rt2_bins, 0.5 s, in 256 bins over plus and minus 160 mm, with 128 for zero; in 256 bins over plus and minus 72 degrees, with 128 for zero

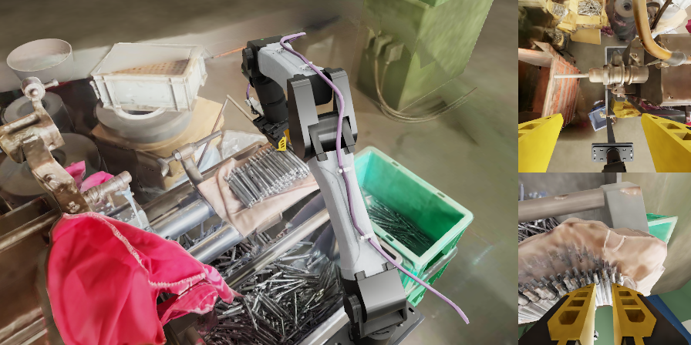R 423 -498 34, -19 -20 -96, -11 -97 22, 17. L 280 353 296, 46 -1 -89, 0 -100 1, 93. Camera -102 4 706, 53 -43 -73, -63 -78 -1

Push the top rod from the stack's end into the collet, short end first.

0 128 128 128 128 128 128 210 128 128 128 128 128 128 0
